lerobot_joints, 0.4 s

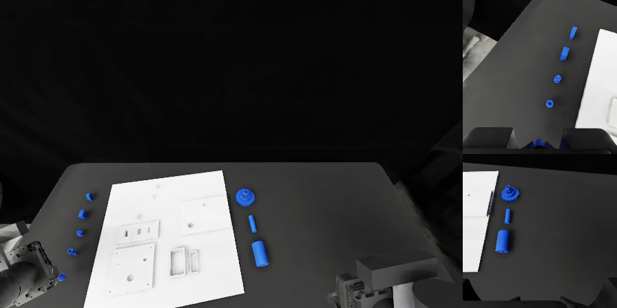R joints 12 57 53 -43 2 2, 254 -201 165, 68 11 -72, 15 -99 -1, 49. L joints 28 86 53 -18 -1 -1, 318 421 70, 55 31 -77, 49 -87 0, 13. Camera 217 17 621, 65 -3 -76, -2 -100 2
{"right_j1.pos": 11.5, "right_j2.pos": 56.6, "right_j3.pos": 53.4, "right_j4.pos": -43.2, "right_j5.pos": 1.8, "right_j6.pos": 2.4, "right_grip.pos": 67, "left_j1.pos": 28.1, "left_j2.pos": 86.1, "left_j3.pos": 53.4, "left_j4.pos": -18.1, "left_j5.pos": -0.8, "left_j6.pos": -0.9, "left_grip.pos": 18}

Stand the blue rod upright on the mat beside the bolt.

{"right_j1.pos": 11.5, "right_j2.pos": 56.6, "right_j3.pos": 53.4, "right_j4.pos": -43.2, "right_j5.pos": 1.8, "right_j6.pos": 2.4, "right_grip.pos": 66, "left_j1.pos": 29.1, "left_j2.pos": 89.3, "left_j3.pos": 48.1, "left_j4.pos": -7.9, "left_j5.pos": -0.2, "left_j6.pos": 0.0, "left_grip.pos": 0}
